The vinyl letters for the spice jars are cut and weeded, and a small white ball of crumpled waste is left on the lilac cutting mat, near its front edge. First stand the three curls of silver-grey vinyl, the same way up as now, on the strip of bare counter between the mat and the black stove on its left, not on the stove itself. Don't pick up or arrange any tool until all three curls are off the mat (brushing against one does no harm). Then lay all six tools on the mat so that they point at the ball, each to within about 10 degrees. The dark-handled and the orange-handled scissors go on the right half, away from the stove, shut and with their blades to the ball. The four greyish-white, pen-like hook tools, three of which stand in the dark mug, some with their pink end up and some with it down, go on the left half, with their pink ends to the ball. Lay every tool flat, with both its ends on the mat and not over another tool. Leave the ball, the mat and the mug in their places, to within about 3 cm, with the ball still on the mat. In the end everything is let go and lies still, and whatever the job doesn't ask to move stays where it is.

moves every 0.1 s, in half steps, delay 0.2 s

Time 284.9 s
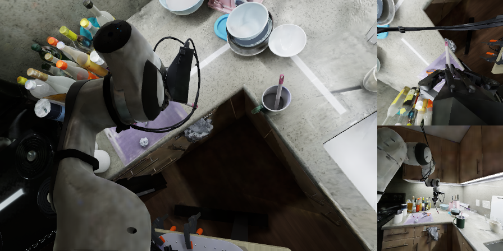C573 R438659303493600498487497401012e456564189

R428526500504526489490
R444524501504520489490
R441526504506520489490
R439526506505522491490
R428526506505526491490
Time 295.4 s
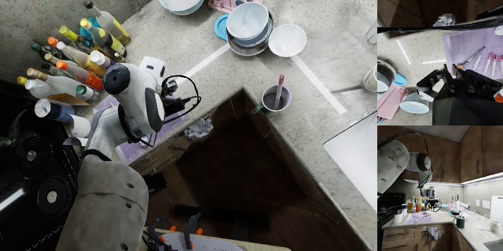C573 R433683314498598519407505463022e452568196

R577454492508508503500
R563458491508506503500
R565456491508506503500
R567456492508508503500
R577454492508510503500
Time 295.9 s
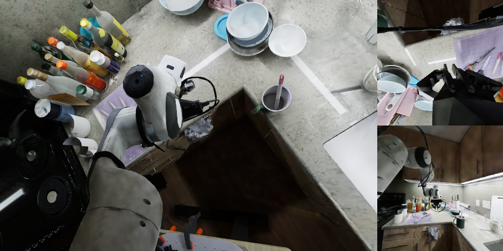C573 R447680313498597523405505470022e455566192

R560458492506506502500
R564458493506506502500
R566458494508506503500
R576456495509508503500
R559458496508506503500
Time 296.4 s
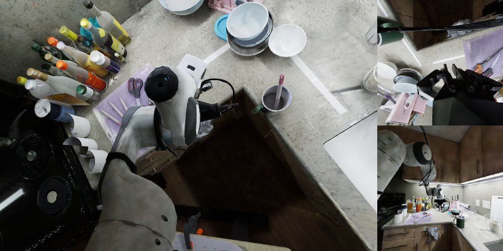C573 R462677313499597526403505477022e458564189

R563458495508506503500
R565456496508508503500
R573454497508508503500
R559458496506506502500
R562458499508506503500
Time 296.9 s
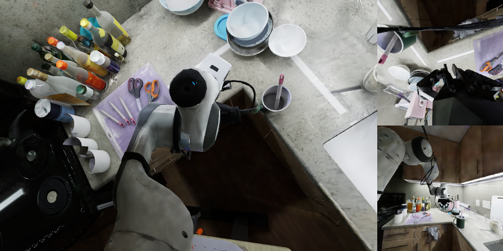C573 R477674312500596530401504485022e461563187

R565456502508508503500
R575454504509508503500
R560456505508506503500
R563456508508506503500
R566454511508506503500
